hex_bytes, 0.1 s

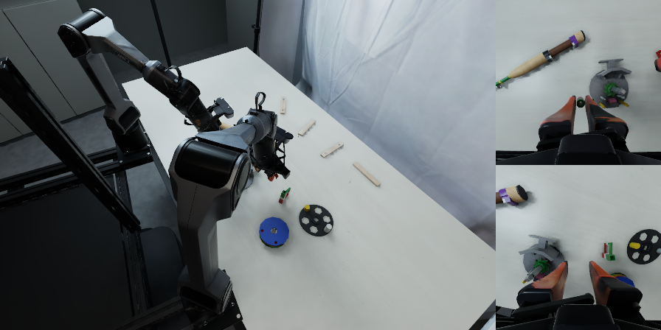R 61 597 433, 11 99 9, 73 -2 -68, 34. L -89 585 542, 29 94 17, 49 1 -87, 13. Camera 688, 1 79 61, 100 -1 0

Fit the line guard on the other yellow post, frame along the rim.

80687F82A8078017D0A7E7E688C82B800800800FFF
